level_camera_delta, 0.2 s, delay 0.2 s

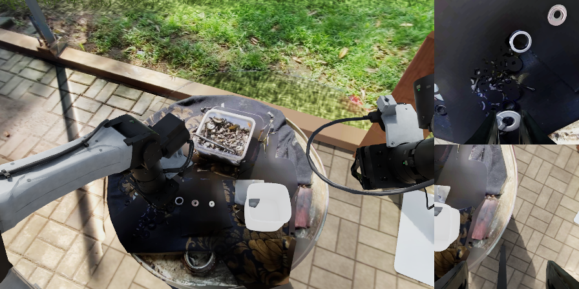R 277 438 241, -2 91 41, 100 -2 9, 59. L -137 619 261, -1 100 -1, 77 0 -64, 19. Camera 696, 0 83 56, 100 0 0

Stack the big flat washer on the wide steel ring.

R500500500500500500501 L513521504499501501493
